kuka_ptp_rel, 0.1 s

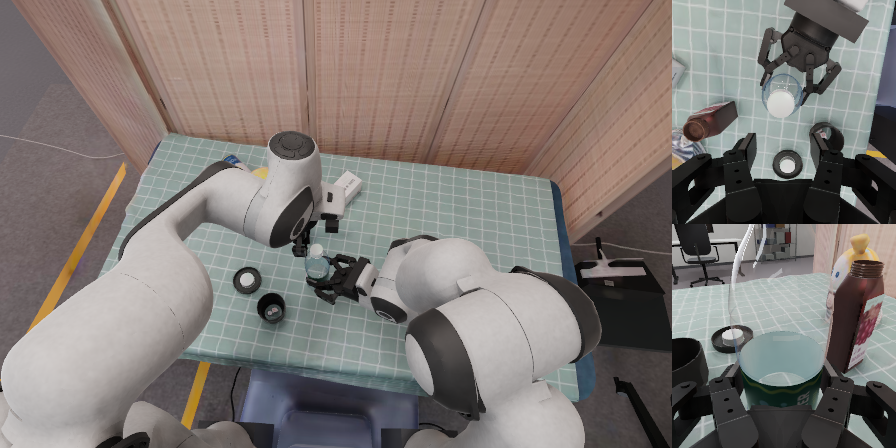R joints 22 18 -2 -148 132 119 147, 440 47 91, 43 84 -33, 89 -46 -1, 62. L joints -30 -13 8 -133 2 121 23, 439 74 280, 0 0 -100, -100 2 0, 49. Camera 63 7 1041, 48 -1 -88, 3 -100 2

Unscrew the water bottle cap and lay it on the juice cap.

R: PTP_REL {A1 -0.03, A2 -0.04, A3 0.12, A4 -0.02, A5 0.06, A6 0.11, A7 0.00}
R: GRIP(21.7)
L: PTP_REL {A1 -0.27, A2 0.26, A3 -0.13, A4 0.45, A5 -0.09, A6 -0.17, A7 1.38}
